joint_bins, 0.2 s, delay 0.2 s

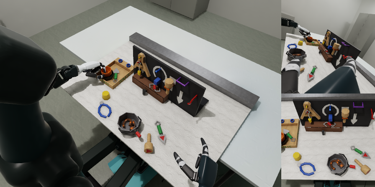R joints 1 -52 -23 -13 23 -3 27, 382 -349 257, 48 88 -6, 83 -43 36, 95, tips -2 28 199, 4 137 199, -12 80 139, -35 88 135, -57 99 133. L joints -23 43 -10 7 23 -1 -16, 518 329 67, 31 -66 -68, 95 28 16, 2, tips -14 97 188, -7 153 171, 5 111 123, 28 117 119, 51 127 115. Camera 28 -422 942, 47 43 -77, 67 -74 0

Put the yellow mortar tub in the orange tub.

128 128 128 128 128 128 128 255 128 128 128 128 128 128 128 128 128 128 128 128 128 128 128 128 128 127 128 129 129 127 85 128 127 128 128 129 128 128 128 128 128 128 128 128 128 128
